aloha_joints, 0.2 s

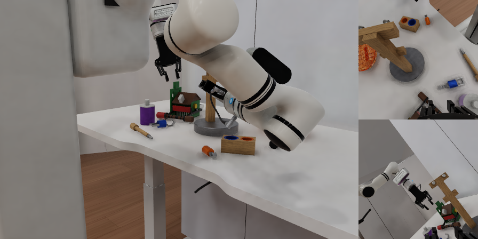R joints -6 120 -74 -44 -72 -96 80, 260 -98 160, 47 88 2, 74 -38 -55, 36. L joints -54 -96 72 45 129 102 -58, 408 193 163, -2 -38 -92, -82 53 -20, 31. Camera -362 -607 282, 69 68 -24, 70 -71 0
[-0.934, -1.682, 1.261, 0.791, 2.249, 1.783, -1.018, 0.49, -0.108, 2.098, -1.288, -0.761, -1.259, -1.681, 1.403, 0.57]

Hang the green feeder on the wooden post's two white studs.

[-0.975, -1.675, 1.326, 0.807, 2.298, 1.752, -0.940, 0.47, -0.108, 2.098, -1.288, -0.761, -1.259, -1.681, 1.403, 0.56]
